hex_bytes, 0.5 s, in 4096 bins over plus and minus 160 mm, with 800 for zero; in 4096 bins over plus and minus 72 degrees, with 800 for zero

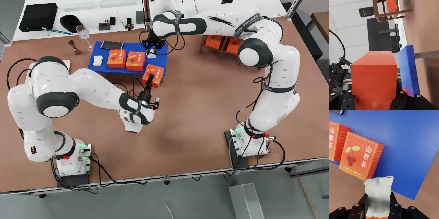R -98 861 790, -26 96 -8, 92 27 27, 37. L -96 938 659, 28 -1 96, -14 99 6, 50. Camera 1136, -2 90 43, 100 2 0

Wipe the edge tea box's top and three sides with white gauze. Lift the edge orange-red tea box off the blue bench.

2635FB7708B97E4B47FFF81A7775D88228DE8C0E1A
